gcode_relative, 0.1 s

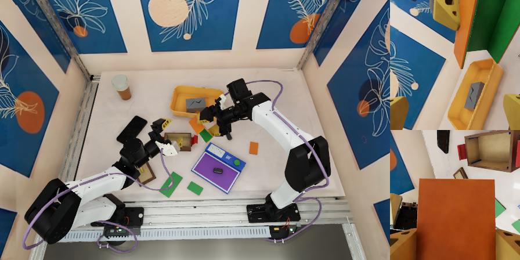R 282 -46 212, -4 82 -57, -22 -56 -80, 61. L 269 71 206, 68 -74 -4, -46 -38 -81, 85. Camera -172 -12 961, 51 0 -86, -2 -100 -2

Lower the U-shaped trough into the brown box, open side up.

T1 G91 G1 X8.6 Y9.4 Z3.5 A2.2 B3.3 C0.6 S56.5
